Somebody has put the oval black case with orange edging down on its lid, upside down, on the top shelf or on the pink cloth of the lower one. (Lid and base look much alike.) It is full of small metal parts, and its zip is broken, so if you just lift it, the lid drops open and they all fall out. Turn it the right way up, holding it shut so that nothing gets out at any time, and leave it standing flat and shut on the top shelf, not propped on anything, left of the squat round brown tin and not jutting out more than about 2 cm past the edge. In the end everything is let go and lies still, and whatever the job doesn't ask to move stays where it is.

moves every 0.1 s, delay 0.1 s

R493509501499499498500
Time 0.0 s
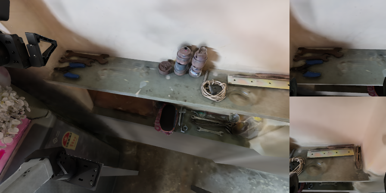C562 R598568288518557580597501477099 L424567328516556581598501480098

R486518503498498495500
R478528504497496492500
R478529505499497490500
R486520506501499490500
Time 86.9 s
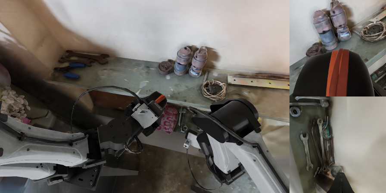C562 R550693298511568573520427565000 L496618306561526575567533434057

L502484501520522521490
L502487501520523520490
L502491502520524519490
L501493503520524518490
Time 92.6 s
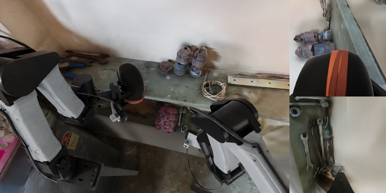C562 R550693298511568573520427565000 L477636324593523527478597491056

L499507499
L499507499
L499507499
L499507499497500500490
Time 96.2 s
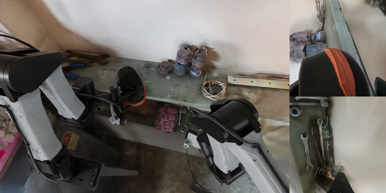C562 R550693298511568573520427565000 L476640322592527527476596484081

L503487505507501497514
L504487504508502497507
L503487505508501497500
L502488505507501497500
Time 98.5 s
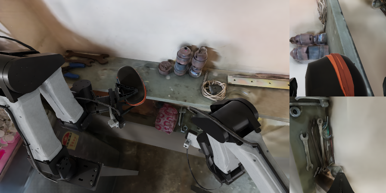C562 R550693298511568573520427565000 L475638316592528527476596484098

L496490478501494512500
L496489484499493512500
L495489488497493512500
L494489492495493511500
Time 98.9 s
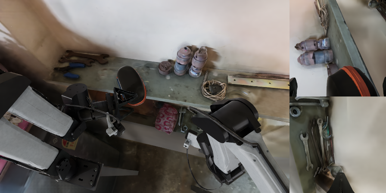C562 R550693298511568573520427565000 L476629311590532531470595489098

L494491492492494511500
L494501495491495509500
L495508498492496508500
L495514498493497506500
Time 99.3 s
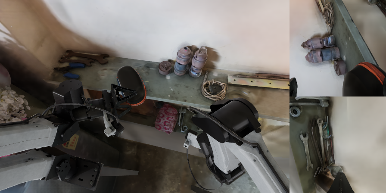C562 R550693298511568573520427565000 L476624309587537533466593486098

L496509499496498504500
L498501502
L499499504
L500497504503499501500
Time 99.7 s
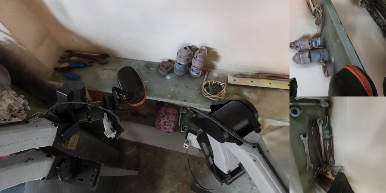C562 R550693298511568573520427565000 L474628308585543531462590479098

L500496504503499500500
L501495503503500500500
L501496502
L501497501
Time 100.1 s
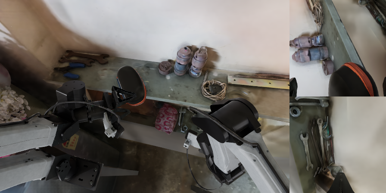C562 R550693298511568573520427565000 L474627309584543533462590480098

hold
hold
hold
L503499503
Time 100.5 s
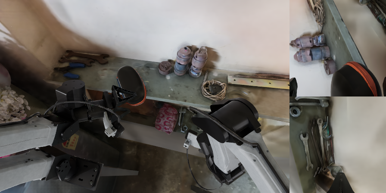C562 R550693298511568573520427565000 L475627309584543533462590481098

L507497508
L508497514
L507499519
L506501521
L506500523
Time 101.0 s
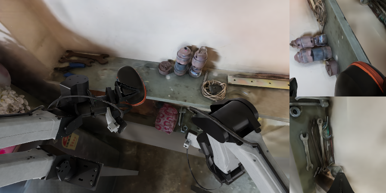C562 R550693298511568573520427565000 L477627313584544532461590480098

L507499524
L507496525
L506497524502499498500
L504497521
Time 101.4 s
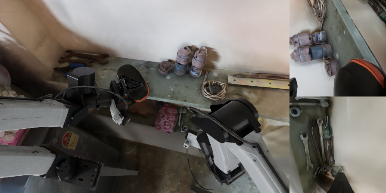C562 R550693298511568573520427565000 L480627320584544531461590480098

L503498518
L502498515
L501498510
L500498506
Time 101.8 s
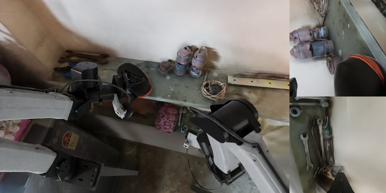C562 R550693298511568573520427565000 L481627324584544532461590480098

L495498497
L491497490
L483493482501499500500
L478491477500498501500
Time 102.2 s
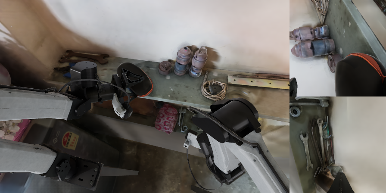C562 R550693298511568573520427565000 L480625323584543534462590482098

L477493477498497501500
L484502482495498502500
L479503480492497504500
L472497477491494505500
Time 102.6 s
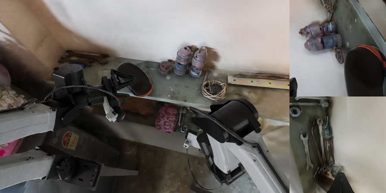C562 R550693298511568573520427565000 L475619319583541538462591484098

L476497480492495504500
L485506484492497504500
L493521488489499504500
L495522492490499503500
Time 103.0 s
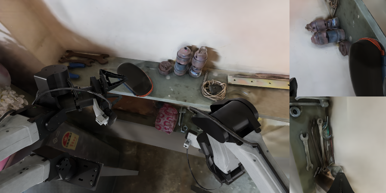C562 R550693298511568573520427565000 L469615315580543541461590482098

L496514495494499502500
L497509497496499501500
L497508497497499501500
L497507498
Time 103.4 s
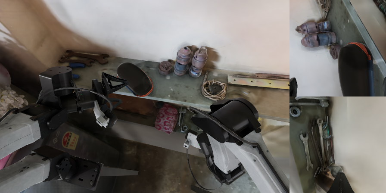C562 R550693298511568573520427565000 L469617314580546539460589478098

L498505499
L499502500
hold
hold
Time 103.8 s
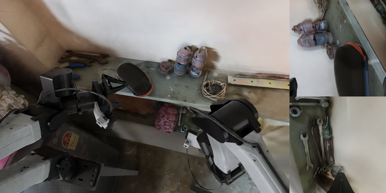C562 R550693298511568573520427565000 L468618314579547539459588476098

hold
L510505499501502498500
L521510497501504497500
L532514499502507495500
L539512504504507493500
L530500510507504492500
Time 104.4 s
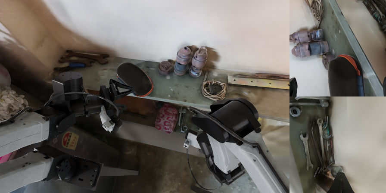C562 R550693298511568573520427565000 L474625311581549532458587475098

L529493515509503491500
L532485521511503489500
L527488523508502492500
L519484527507501493500
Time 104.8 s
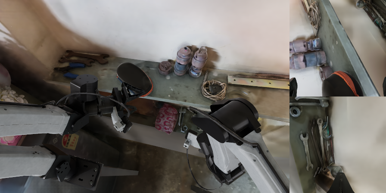C562 R550693298511568573520427565000 L482632313584546527459588477098

L512477530508500493500
L509481528506500494500
L507488525503501496500
L507490522502502497500
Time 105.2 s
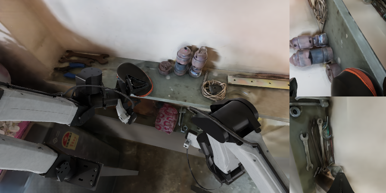C562 R550693298511568573520427565000 L484629321585542531462590481098

L507490519502503497500
L506492515502503497500
L505493510502502498500
L504493506502502498500
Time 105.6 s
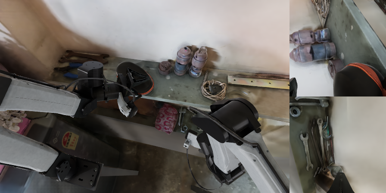C562 R550693298511568573520427565000 L485629326586541531463591481098

L504492497502502498500
L504491489502502498500
L499486480502500500500
L494482475501498501500
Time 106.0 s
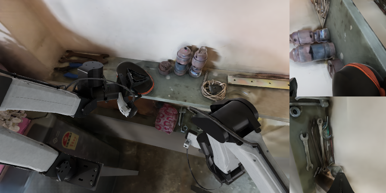C562 R550693298511568573520427565000 L485629324586542531463591481098

L494481478501497501500
L486480480498494503500
L477481479495492505500
L481487483494493505500
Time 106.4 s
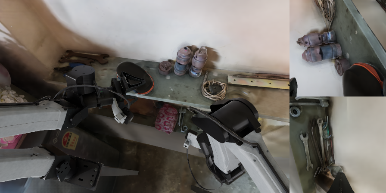C562 R550693298511568573520427565000 L481619317584541536462591484098

L489498489494496504500
L494514494491497504500
L497514497492498503500
L499506499495498501500
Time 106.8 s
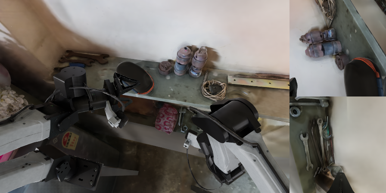C562 R550693298511568573520427565000 L478618314582545537460590481098

hold
L501497501
L501497501
L501496501
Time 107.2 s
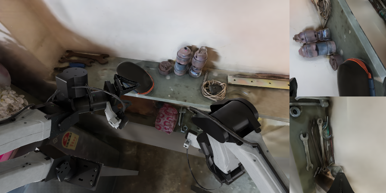C562 R550693298511568573520427565000 L478620314581547536459588477098

L501496501
L501497501
L501497501
L501498501
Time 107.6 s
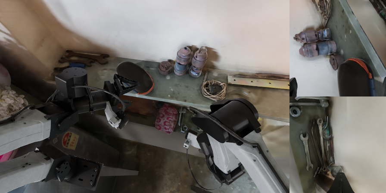C562 R550693298511568573520427565000 L478619314581546537460589477098

L501498501
L501498501
L509505503502502499500
L518511504502503498500
L526517509503504496500
L530516514504503494500
L524507522507502492500
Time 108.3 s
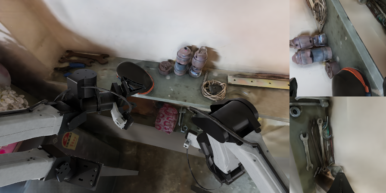C562 R550693298511568573520427565000 L483627314582548531458587475098

L519497528508501492500
L512487531509500492500
L508485529508501493500
L502491524505501496500
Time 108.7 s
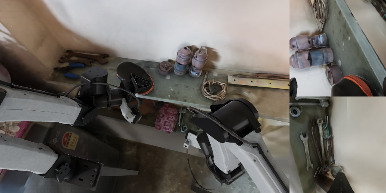C562 R550693298511568573520427565000 L488628322584542534463591480098

L500496521502502498500
L500499517501503499500
L499502515501503500500
L499505510
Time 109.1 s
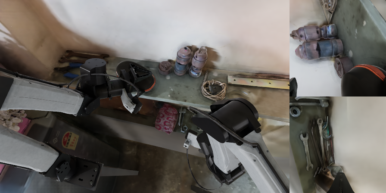C562 R550693298511568573520427565000 L488625330585539535466592482098

L499506507
L499506503
L498506501
L499505490
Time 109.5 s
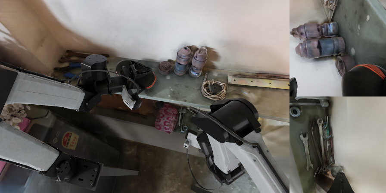C562 R550693298511568573520427565000 L488625331586538534466592482098

L500505481
L492499470499499503500
L486493465499497504500
L485490472499496503500
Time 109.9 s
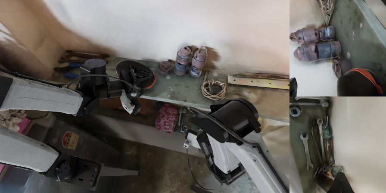C562 R550693298511568573520427565000 L487624324585540534464592483098

L482495480497495504500
L480505484494495506500
L479509484493496507500
L481509486493497506500
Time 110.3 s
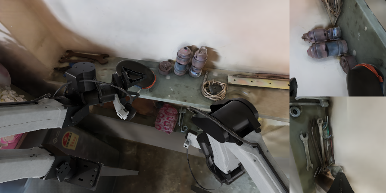C562 R550693298511568573520427565000 L484618320584539538465592484098

L482511488494497506500
L484513489494497506500
L486513489495498506500
L486511491496498505500
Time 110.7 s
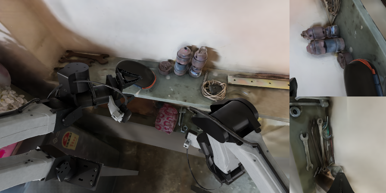C562 R550693298511568573520427565000 L480616318582542539463591479098

L486510491497498505500
L487510491497499505500
L490511492497499504500
L493513494497500504500
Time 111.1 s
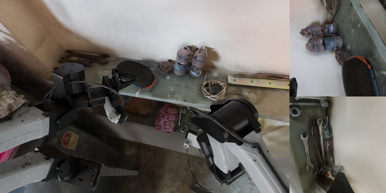C562 R550693298511568573520427565000 L477615317580544540462590478098

L495513495498500503500
L495512496498500503500
L495511496498500503500
L495510496499500503500
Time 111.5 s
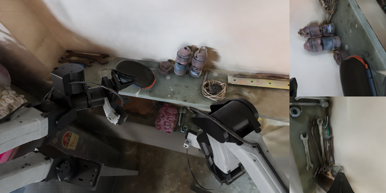C562 R550693298511568573520427565000 L477616316580545539461589477098

L496509497
L498506498
L499502500
hold
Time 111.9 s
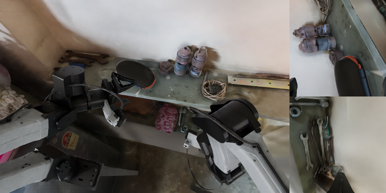C562 R550693298511568573520427565000 L476619315579547539459588476098

hold
hold
hold
hold
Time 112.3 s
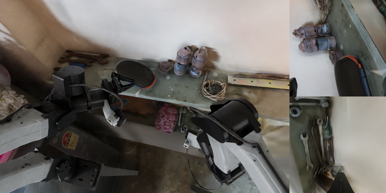C562 R550693298511568573520427565000 L476619315579547539459588477098

hold
hold
hold
hold
